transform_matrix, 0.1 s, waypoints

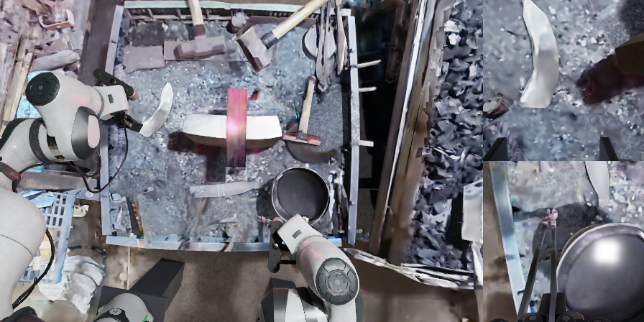R 392 -186 339, 5 1 -100, 100 8 5, 8. L 641 373 285, 7 -6 -100, -35 -94 4, 78. Camera 506 -10 1160, 8 1 -100, 17 -99 0
right matrix: -0.083 0.995 0.050 0.392 0.997 0.082 0.012 -0.186 0.007 0.051 -0.999 0.339; gripper: 0.008
left matrix: 0.933 -0.352 0.070 0.641 -0.348 -0.935 -0.065 0.373 0.088 0.036 -0.995 0.285; gripper: 0.078

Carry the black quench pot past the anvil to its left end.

right matrix: -0.058 0.998 -0.002 0.370 0.998 0.058 0.007 -0.125 0.007 -0.001 -1.000 0.327; gripper: 0.000
left matrix: 0.936 -0.345 0.067 0.640 -0.341 -0.938 -0.065 0.374 0.085 0.038 -0.996 0.285
